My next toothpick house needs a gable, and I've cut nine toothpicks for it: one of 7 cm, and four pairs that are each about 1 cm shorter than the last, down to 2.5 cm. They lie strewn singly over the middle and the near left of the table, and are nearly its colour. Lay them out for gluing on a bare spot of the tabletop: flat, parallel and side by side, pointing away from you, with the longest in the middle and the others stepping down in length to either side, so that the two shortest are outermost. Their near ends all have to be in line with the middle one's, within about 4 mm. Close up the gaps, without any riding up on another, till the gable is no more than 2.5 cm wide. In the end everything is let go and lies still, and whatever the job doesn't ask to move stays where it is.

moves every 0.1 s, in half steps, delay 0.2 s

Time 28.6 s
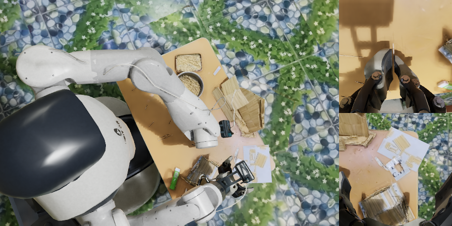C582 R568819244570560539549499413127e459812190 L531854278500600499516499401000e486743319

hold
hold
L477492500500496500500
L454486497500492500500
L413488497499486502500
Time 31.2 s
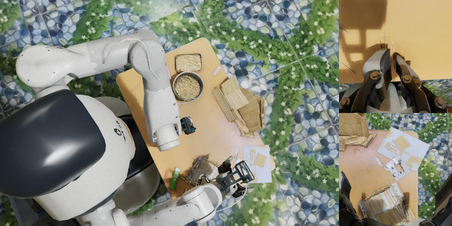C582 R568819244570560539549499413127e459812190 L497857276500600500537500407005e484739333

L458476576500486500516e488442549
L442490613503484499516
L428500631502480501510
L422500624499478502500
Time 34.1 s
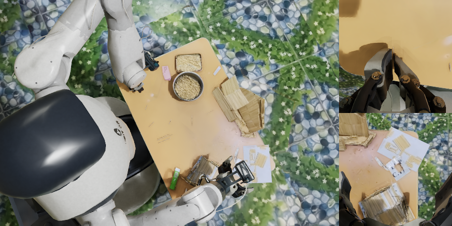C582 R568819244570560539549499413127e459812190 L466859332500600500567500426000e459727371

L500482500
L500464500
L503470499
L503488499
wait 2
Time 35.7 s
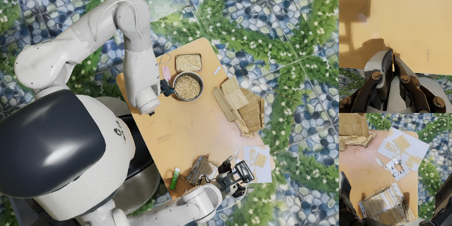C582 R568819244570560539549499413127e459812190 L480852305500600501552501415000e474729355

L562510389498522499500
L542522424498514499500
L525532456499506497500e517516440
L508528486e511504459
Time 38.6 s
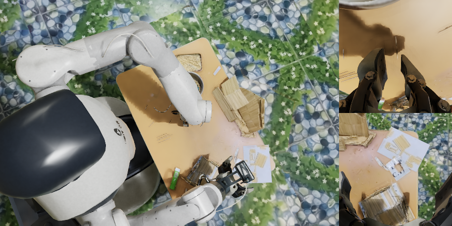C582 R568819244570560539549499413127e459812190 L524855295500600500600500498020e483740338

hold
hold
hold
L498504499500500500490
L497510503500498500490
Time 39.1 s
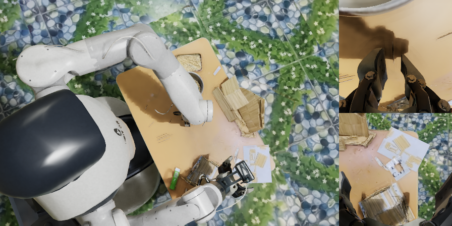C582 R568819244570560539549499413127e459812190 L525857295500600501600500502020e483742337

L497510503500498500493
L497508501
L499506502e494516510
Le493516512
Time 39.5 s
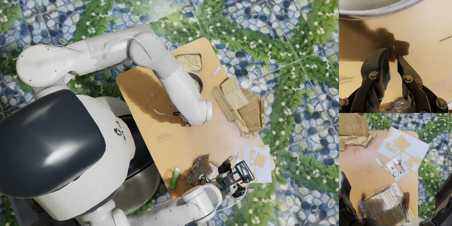C582 R568819244570560539549499413127e459812190 L524858295500600501600500503009e482743337

hold
hold
L498504499500500500492
L497504501500500500492
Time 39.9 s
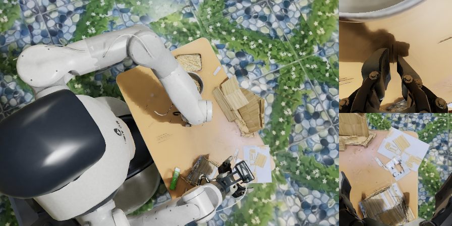C582 R568819244570560539549499413127e459812190 L525858295500600501600500503008e482745338

L496502500
hold
hold
hold
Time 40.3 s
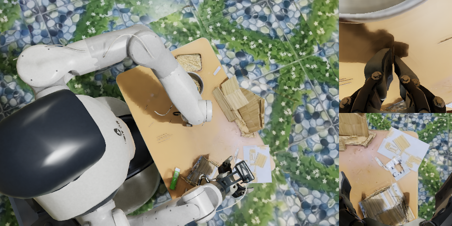C582 R568819244570560539549499413127e459812190 L525858295501600501600499503000e482745338

L498482499
L498464499
L506468502
L506486502e496500511
Le495508509
hold
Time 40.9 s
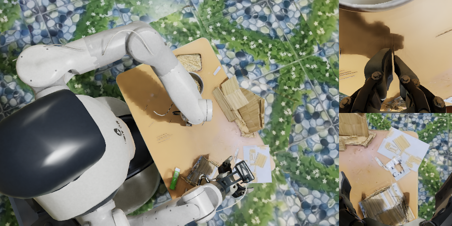C582 R568819244570560539549499413127e459812190 L524854295500600501600500502000e482742340

hold
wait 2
L490490492500514500500
L479484481500528500500
L460490465498548499500
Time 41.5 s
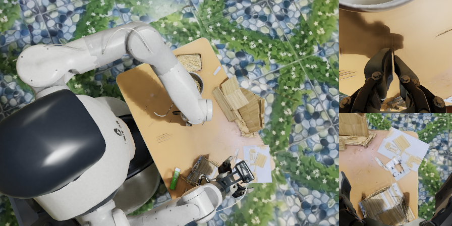C582 R568819244570560539549499413127e459812190 L524854295500600501600500501000e481743341

L446498458500564500500
L436500454501570503500
L438500450499570502500
L437500452499570502500
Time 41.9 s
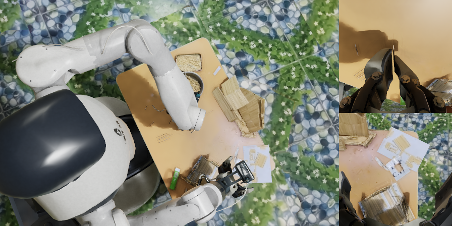C582 R568819244570560539549499413127e459812190 L516852289501600500593499464000e482740340

L435500452501568503500
L437506452501568503500e515472450
L439512453499568502500e517472440
L457524473503548499500
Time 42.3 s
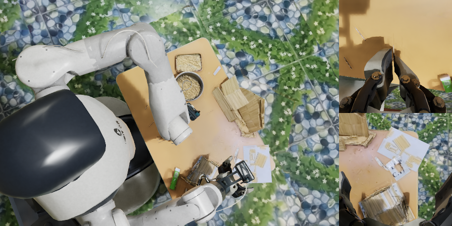C582 R568819244570560539549499413127e459812190 L504852279501600500564499423000e484737335

L472532485502528501500
L485526494499514502500
L496516499
L500508500
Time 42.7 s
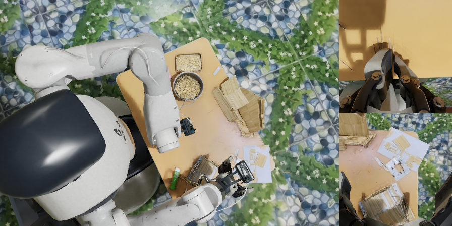C582 R568819244570560539549499413127e459812190 L496857274500600500538500407000e486736326

L499504497
hold
hold
hold
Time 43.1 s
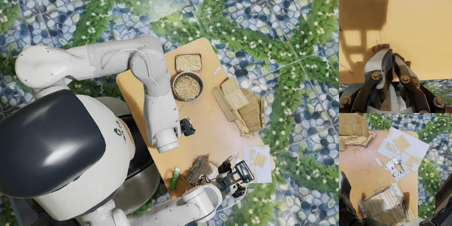C582 R568819244570560539549499413127e459812190 L496858274500600499537499407000e486737326

L498502499500500500514
L500502500500500500507
L500500500
hold
L500490500
L500482500
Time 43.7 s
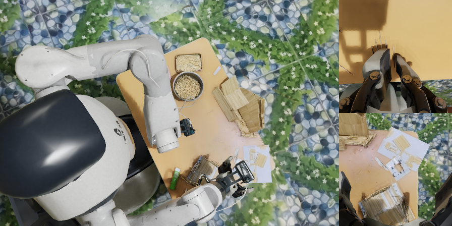C582 R568819244570560539549499413127e459812190 L496858274500600499537499407005e486737326

L495470509501494498500
L487466518501488498500
L464476544500472500516
L446488563500458500516e484482564
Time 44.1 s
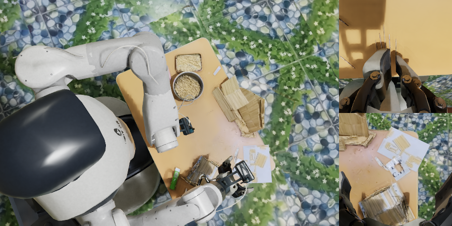C582 R568819244570560539549499413127e459812190 L495855275501600500540500408005e485734328

L437504570499456502510e479492565
L440512567501462503500
L459520546501474503500
L477524521499488502500
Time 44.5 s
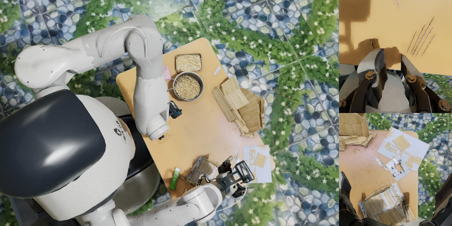C582 R568819244570560539549499413127e459812190 L485853287501600500564499423020e483732339

L491516507
L498506506
hold
hold
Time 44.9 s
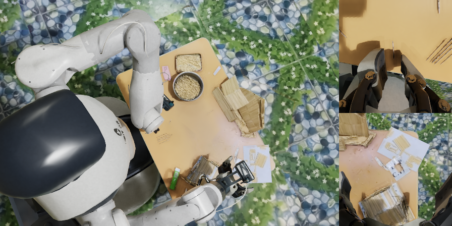C582 R568819244570560539549499413127e459812190 L481857291500600500570500429020e481735343

L503504503500496500490
L502510505500494500490
L500510504500496500493
L499508502
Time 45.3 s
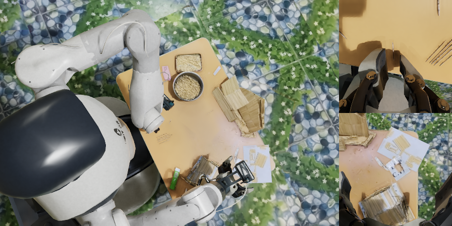C582 R568819244570560539549499413127e459812190 L481857291500600500571500430014e481735344

L502504501
L500504500
hold
hold
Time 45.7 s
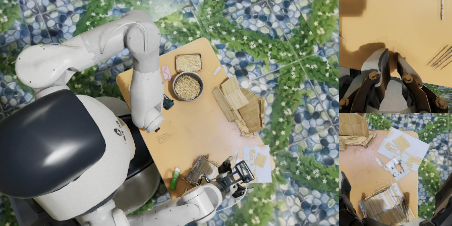C582 R568819244570560539549499413127e459812190 L482858291500600500572500431009e481736344

L498502499500500500492
L498502499500500500492
hold
hold
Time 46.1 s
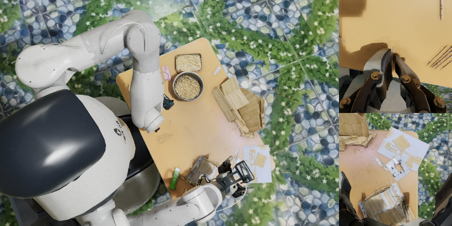C582 R568819244570560539549499413127e459812190 L482858291501600500572499431001e481736344

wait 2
L500482500
L500464500
L504470500
L504486500
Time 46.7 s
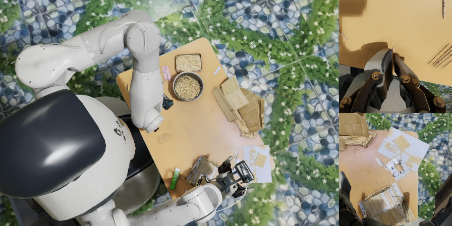C582 R568819244570560539549499413127e459812190 L481856291500600500572500431001e481735344

L503496499
L504496500
L504496500
L504496500
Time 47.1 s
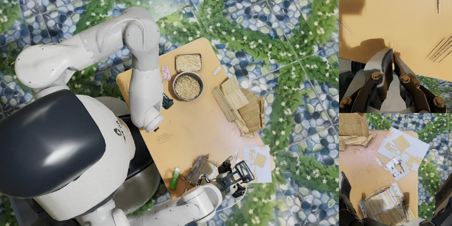C582 R568819244570560539549499413127e459812190 L481854291500600500572500431000e480733345

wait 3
L509494488500512500500
L519486477500526500500
L537494459501546498500
L550508448501560498500
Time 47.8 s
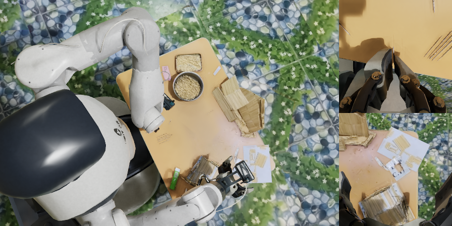C582 R568819244570560539549499413127e459812190 L482853290500600500568500426000e481732343

L539522459500544500500
L526532478501524498500
L509528493502510501500
L499518497
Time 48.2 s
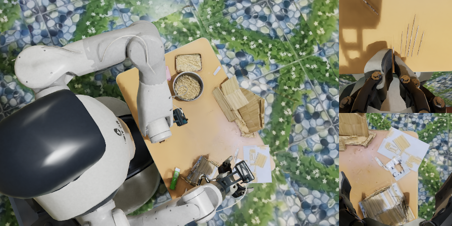C582 R568819244570560539549499413127e459812190 L490855282501600499540499408000e484732333

L500508500
L497506501
hold
hold
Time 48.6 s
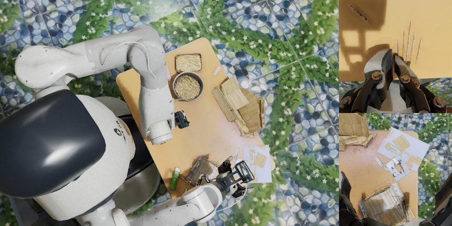C582 R568819244570560539549499413127e459812190 L491858282500600500538500407000e485734331

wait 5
L500500500500500500514
L500500500500500500507
L500498500
hold
L500490500
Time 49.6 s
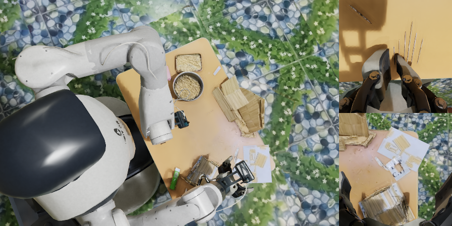C582 R568819244570560539549499413127e459812190 L491858282500600500537500407006e485734331

L500482500
L519470507
L535462514501498498500
L578474532499494497516
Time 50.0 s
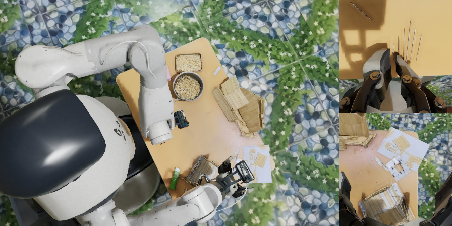C582 R568819244570560539549499413127e459812190 L490856282500600500537500407005e485733331

L607490545499490497516
L627498559501488496510e501492492
L626498557503488499500e505502482
L628496558503490497500
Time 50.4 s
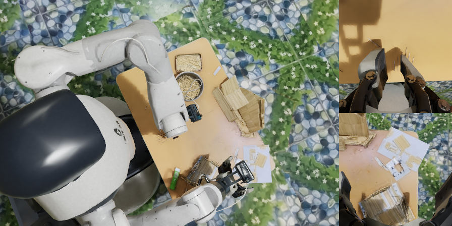C582 R568819244570560539549499413127e459812190 L508853289499600499542499409020e485730332

L624498556501490496500
L615504553501490498500
L611508551501490498500
L574520535501492498500
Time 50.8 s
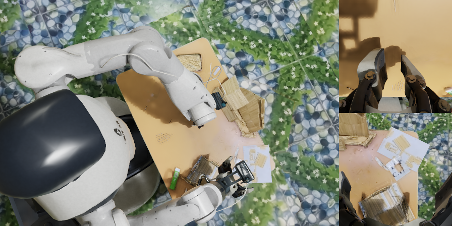C582 R568819244570560539549499413127e459812190 L529852298499600499546500411020e485733328

L542528520503494497500
L511522504
L502508501e497516507
Le498506512
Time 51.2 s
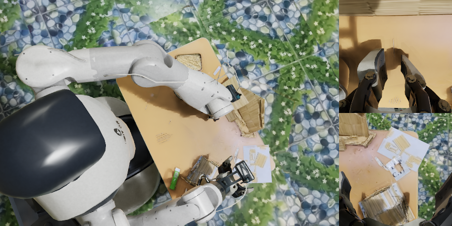C582 R568819244570560539549499413127e459812190 L542856304500600500550500413020e486742323

L500498496
hold
hold
hold
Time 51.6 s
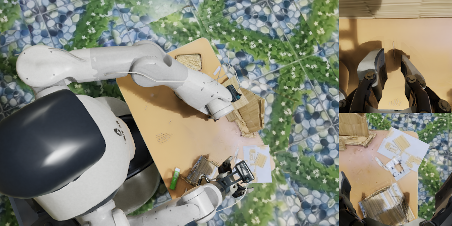C582 R568819244570560539549499413127e459812190 L542857304501600500550500413020e485744323

hold
L501504503498498499490
L505510504500496500490
L503512503500496500493
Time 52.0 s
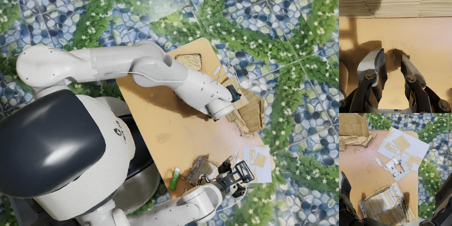C582 R568819244570560539549499413127e459812190 L542857304501600500550500414018e485745323

L500510500
L499506502
hold
hold
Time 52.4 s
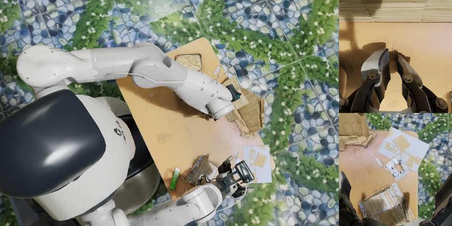C582 R568819244570560539549499413127e459812190 L543858304501600500552499415009e485746323

hold
L500504500500500500492
L500504500500500500492e498510506
Le497508507
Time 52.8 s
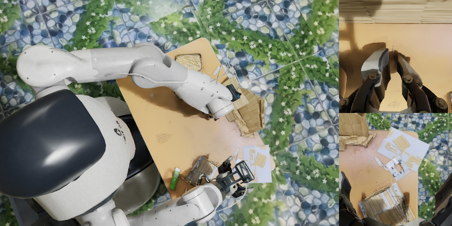C582 R568819244570560539549499413127e459812190 L543858304501600500552499415006e485747323

hold
hold
hold
L497482501
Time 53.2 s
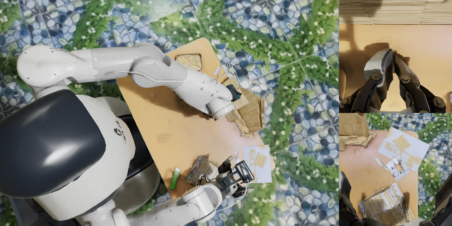C582 R568819244570560539549499413127e459812190 L543858304501600500552499415000e485747324

L497464501
L504468500
L507484498
L503496499
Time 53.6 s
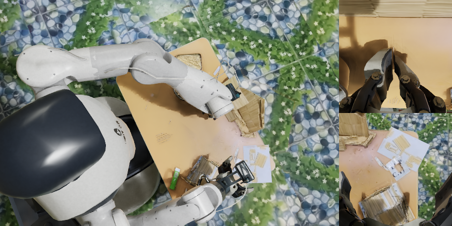C582 R568819244570560539549499413127e459812190 L542855305500600500552500415000e485744325

L504496500
L506494500
L507494498
L504496500
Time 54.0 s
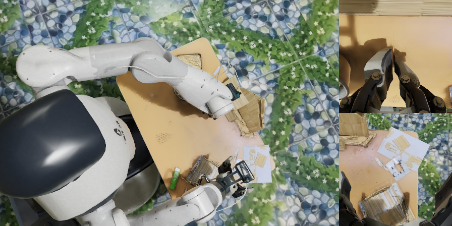C582 R568819244570560539549499413127e459812190 L542854304500600500552500415000e485743326

hold
hold
hold
hold
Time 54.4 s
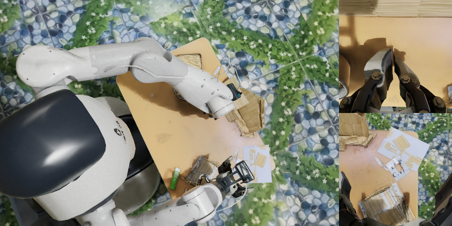C582 R568819244570560539549499413127e459812190 L542854304501600500552499415000e485742326

L483494489500502500500
L464486476
L429490449499508502500
L404496431499512502500
L389500421497512503500
L391498422497512501500
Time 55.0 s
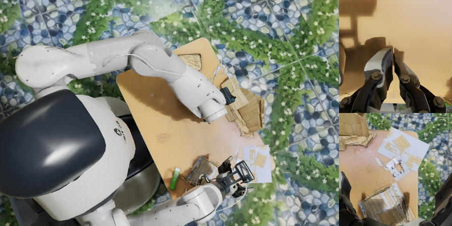C582 R568819244570560539549499413127e459812190 L531853297501600501549500413000e485738330

L392498424499512502500
L389498421499512502500e505488482
L390506424497512503500e507492471
L395510432499514502500
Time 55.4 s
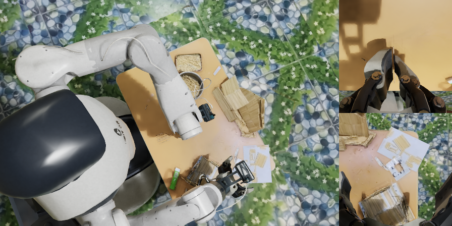C582 R568819244570560539549499413127e459812190 L513852284501600500544500410000e484736333

L428524458502510501500
L456534470499506502500
L483528489e503510475
L494518498e503500480
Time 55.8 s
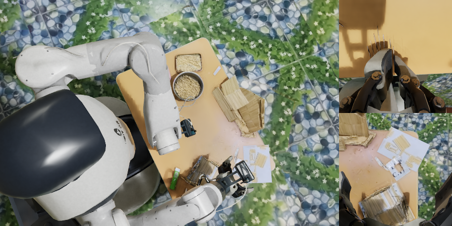C582 R568819244570560539549499413127e459812190 L496855273501600500538500407000e485737328

L501508503
L499504502
hold
hold
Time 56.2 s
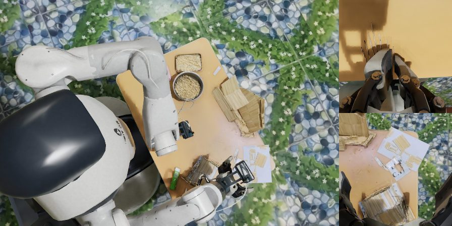C582 R568819244570560539549499413127e459812190 L495858272500600500538500407000e486738325

L498502499500500500514
L498502499500500500507
hold
L500500500
L500490500
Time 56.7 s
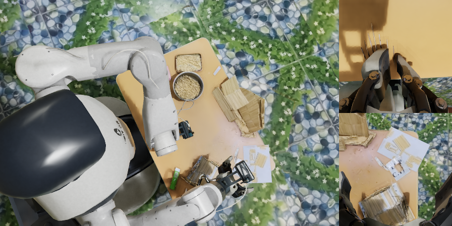C582 R568819244570560539549499413127e459812190 L495858272500600500538499407007e486738325

L500482500
L494472515500492500500
L489464530500482500500e497462529
L470476568500460500516e487468561
